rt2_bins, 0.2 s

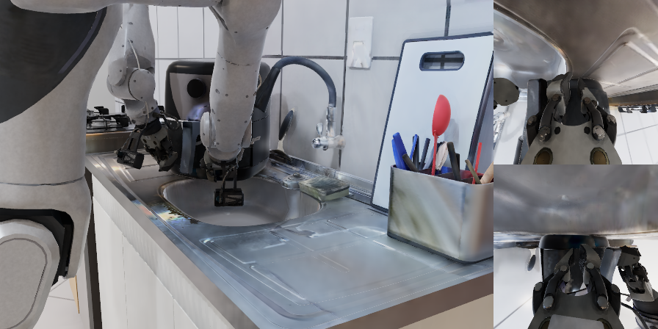R 406 170 30, 26 76 -59, -94 33 1, 9. L 308 287 38, 38 19 -90, -41 91 2, 9. Camera -90 -913 320, 46 86 -22, 88 -47 0

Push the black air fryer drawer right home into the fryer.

0 123 112 144 124 129 129 230 120 127 144 127 128 129 232
